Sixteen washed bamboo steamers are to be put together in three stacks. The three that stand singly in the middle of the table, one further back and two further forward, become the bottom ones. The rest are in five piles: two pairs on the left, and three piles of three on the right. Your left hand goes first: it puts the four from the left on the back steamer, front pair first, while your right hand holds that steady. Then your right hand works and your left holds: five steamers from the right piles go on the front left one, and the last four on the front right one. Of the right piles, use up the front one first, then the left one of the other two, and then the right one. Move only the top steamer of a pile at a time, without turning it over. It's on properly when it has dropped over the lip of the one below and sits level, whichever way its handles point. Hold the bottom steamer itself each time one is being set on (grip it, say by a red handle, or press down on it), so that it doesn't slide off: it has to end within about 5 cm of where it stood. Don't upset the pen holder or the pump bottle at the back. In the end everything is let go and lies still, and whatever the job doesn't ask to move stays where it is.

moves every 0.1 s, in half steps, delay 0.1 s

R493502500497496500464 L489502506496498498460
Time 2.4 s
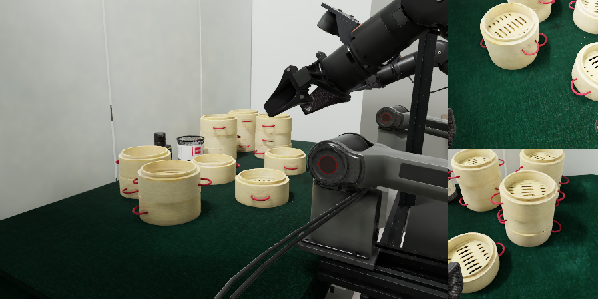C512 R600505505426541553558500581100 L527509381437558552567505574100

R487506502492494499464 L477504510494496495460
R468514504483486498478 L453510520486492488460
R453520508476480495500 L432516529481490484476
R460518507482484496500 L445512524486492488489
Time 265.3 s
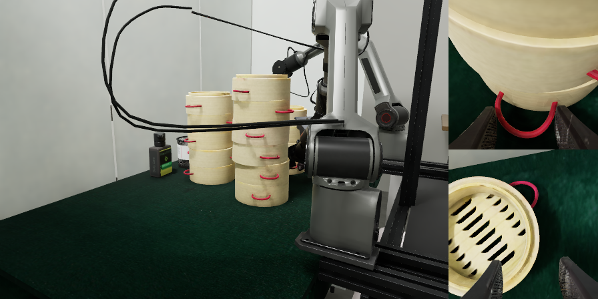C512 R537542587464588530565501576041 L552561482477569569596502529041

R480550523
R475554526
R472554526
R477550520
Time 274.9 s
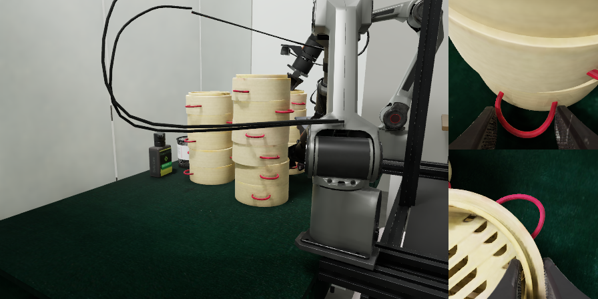C512 R551511518453587515527498596015 L552561482477569569596502529041

R505518494494500492490
R505516494494500492490
R506516495494500492490
R506516495494500492490
R506516495494500492490
R506516495494500492490
R506516495494500492490
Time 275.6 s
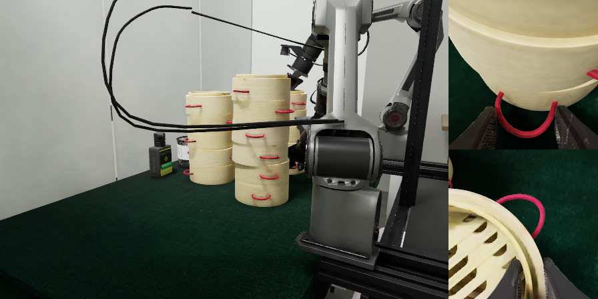C512 R551511518453587514526499596015 L552561482477569569596502529041

R506516495495500494490
R506514495495502494490
R506514495495502494490
R505514496495502494490
R505514496495502494490
R505514496495502494490
R506514495495502494490
R506514495495502494490
R505514496495502494490
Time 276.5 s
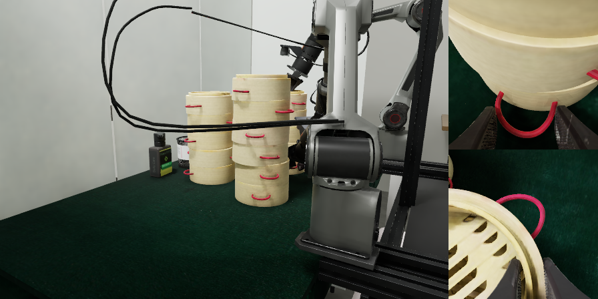C512 R551511518454588513526499596015 L552561482477569569596502529041

R505512496496500495490
R505512496496500495490
R505512496496500495490
R505512496496500495490
R505512496496500495490
R505512496496500495490
R505512496496500495490
R505512496
R505510496
R505510496
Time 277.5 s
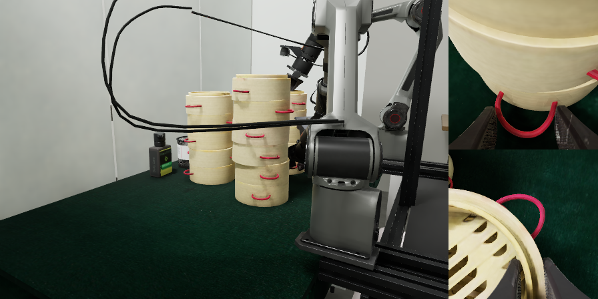C512 R551512518454588513527500596015 L552561482477569569596502529041

R503506498499500496528
R502504499499500496528
R502502499499500496522
R497492502
R497478502
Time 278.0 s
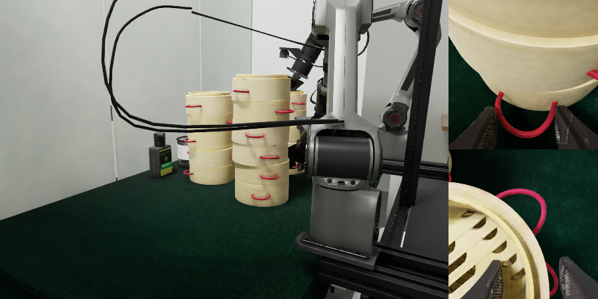C512 R552513517457589512527500596042 L552561482477569569596502529041

R497464502
R497436502502500506500
R494412502503502510500
R494420502503502510500
